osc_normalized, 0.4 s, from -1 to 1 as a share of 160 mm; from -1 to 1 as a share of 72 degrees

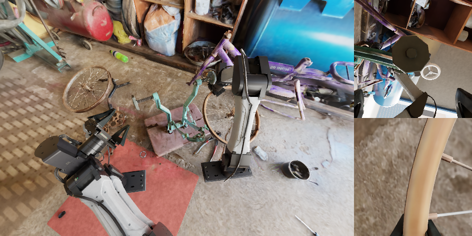R 509 -325 144, 45 -11 -89, -80 -50 -34, 15. L 189 180 394, 79 -62 -4, 21 21 96, 90. Camera -60 -3 790, 51 -6 -86, -12 -99 0

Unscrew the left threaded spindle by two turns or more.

[0.004, 0.022, -0.001, 0.003, 0.000, -0.001, 1.00, 0.000, 0.000, 0.000, 0.000, 0.000, 0.000, -0.86]
